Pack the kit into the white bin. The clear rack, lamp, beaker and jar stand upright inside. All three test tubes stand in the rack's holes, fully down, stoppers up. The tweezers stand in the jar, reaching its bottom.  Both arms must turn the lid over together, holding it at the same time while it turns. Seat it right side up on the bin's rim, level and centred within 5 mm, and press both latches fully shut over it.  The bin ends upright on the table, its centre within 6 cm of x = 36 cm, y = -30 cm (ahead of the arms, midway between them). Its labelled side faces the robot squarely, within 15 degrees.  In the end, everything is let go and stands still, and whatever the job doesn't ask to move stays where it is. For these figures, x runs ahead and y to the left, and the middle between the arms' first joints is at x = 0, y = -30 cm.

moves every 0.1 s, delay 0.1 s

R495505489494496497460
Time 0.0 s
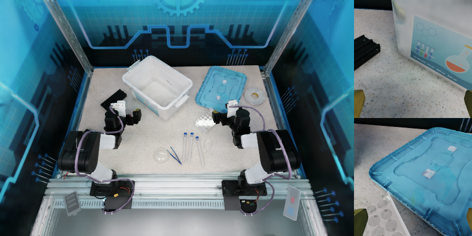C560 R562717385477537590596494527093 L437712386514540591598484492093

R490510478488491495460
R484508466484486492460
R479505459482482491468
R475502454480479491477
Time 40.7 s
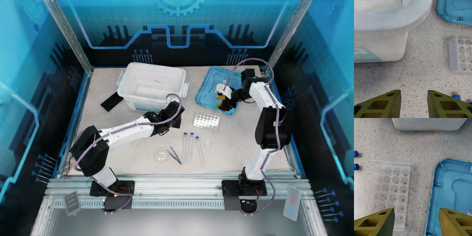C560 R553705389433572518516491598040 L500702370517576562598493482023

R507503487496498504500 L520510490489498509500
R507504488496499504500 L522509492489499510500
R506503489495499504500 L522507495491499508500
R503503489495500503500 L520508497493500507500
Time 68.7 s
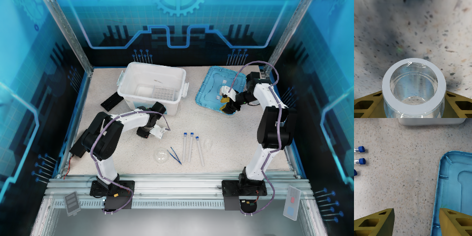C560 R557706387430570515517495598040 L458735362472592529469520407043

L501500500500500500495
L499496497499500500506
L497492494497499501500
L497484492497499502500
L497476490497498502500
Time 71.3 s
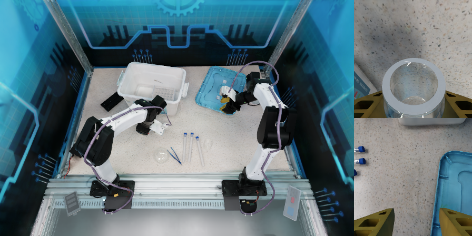C560 R557706387430570515517495598040 L462719359478594527471520406043

L514481491495499473500
L510488494495498472500
L510492496496498471500
L511494495496500470500
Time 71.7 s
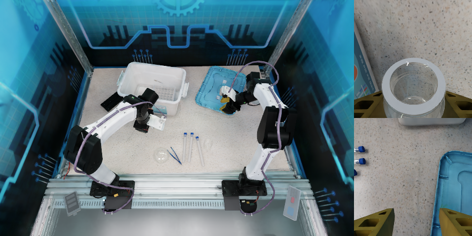C560 R557706387430570515517495598040 L464709357501597524481524405043

L513498496497501470500
L514498499498501469500
L515497501500502467500
L515495502501502466500
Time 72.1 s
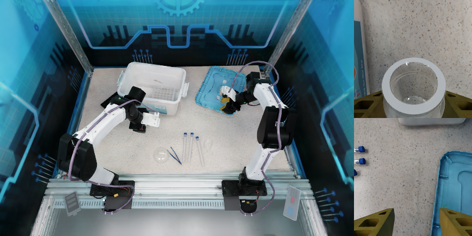C560 R557706387430570515517495598040 L464706356525595520494523403043

L515494503502503466500
L515492504503503465500
L513493505504503466500
L511493504505503466500
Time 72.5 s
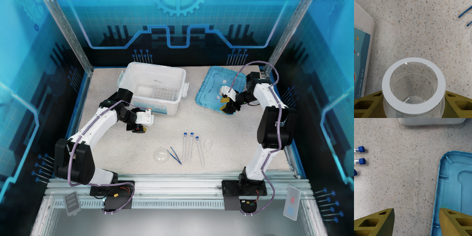C560 R557706387430570515517495598040 L463705356549585520505520402043

L509494503505503467500
L507494502506503467500
L505495502506503467500
L503497501506503467500
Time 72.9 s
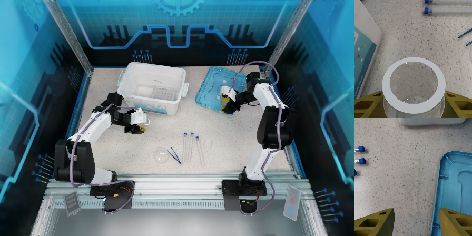C560 R557706387430570515517495598040 L461705357568570522515516402043

L502501500505503468500
L500506499504503469500
L498514499502502473500
L496518499502501477500
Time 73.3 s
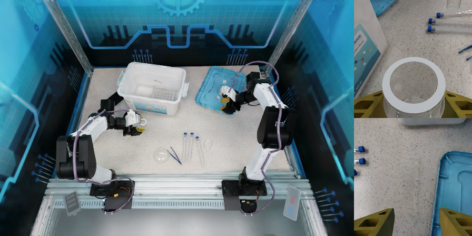C560 R557706387430570515517495598040 L458707357583551524522511403043

L496521498502500483500
L496524498501500487500
L498523497502500491500
L499523497502501492500
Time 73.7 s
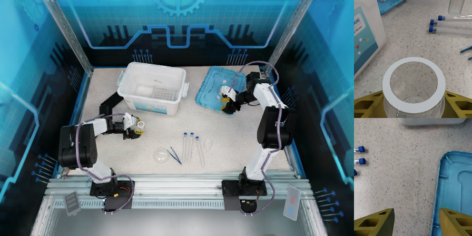C560 R557706387430570515517495598040 L456715357587543525526504403043

L500515495503501493500
L500515495502501493500
L501514493501501494500
L502514492500501494500
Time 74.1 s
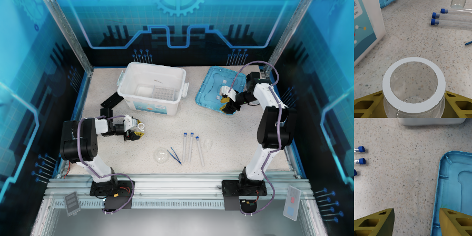C560 R557706387430570515517495598040 L455720358587542525527503404043

L502512489499501494500
L502511489499501494500
L502510489498501494500
L502510490499501494500
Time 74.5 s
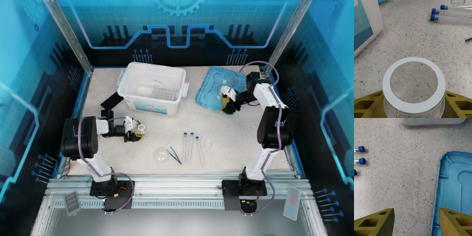C560 R557706387430570515517495598040 L455723357587543525527501404043

L502509491500501494500
L502509491500501494500
L502509491500501494500
L502508491500501494500
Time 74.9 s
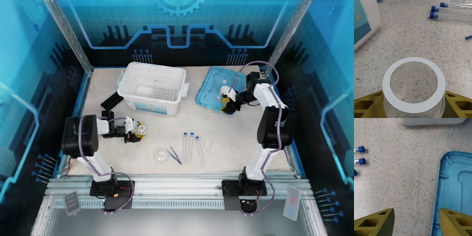C560 R557706387430570515517495598040 L455724357587543524527500404043

L502507490500501494500
L502507490500501494500
L502507490500501494500
L502506490499501494500
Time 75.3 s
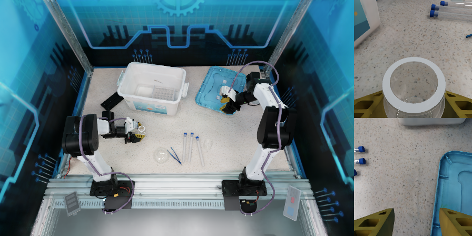C560 R557706387430570515517495598040 L455726357587543524527500404043

L502505490500501494500
L502505490500501494500
L502504490500501494525
L502505490500501494525
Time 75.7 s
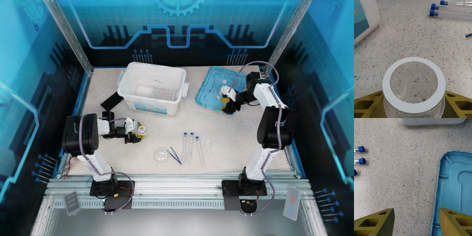C560 R557706387430570515517495598040 L455726357587542524527499404048

L502503492500501494515
L502501495501501496500
L501499499
hold
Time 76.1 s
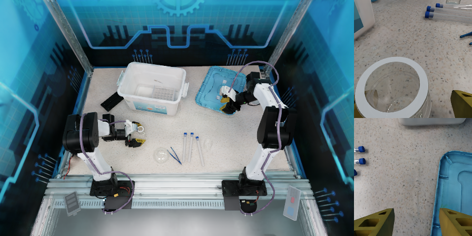C560 R557706387430570515517495598040 L455727355589538523526498403067

hold
hold
hold
hold
L500501500499500501517
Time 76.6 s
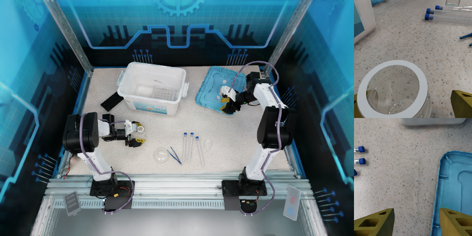C560 R557706387430570515517495598040 L455727355590537523525499403067

L500501500499500501517
L499500500499500501509
L499500500
L500500500
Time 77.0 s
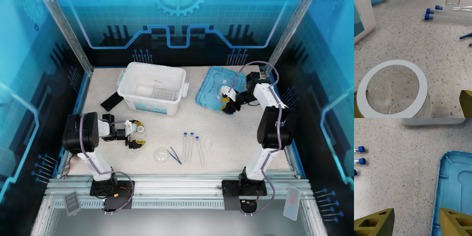C560 R557706387430570515517495598040 L455727355590537523525499403084

L500500500
L495495490500503501500
L491489481501506501500
L485483484501505501500
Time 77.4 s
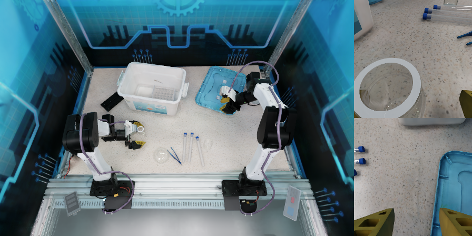C560 R557706387430570515517495598040 L455727353590538522524498403084

L484479489502504501500
L483477492501503501500
L483477492499502501500
L482478492494500503500
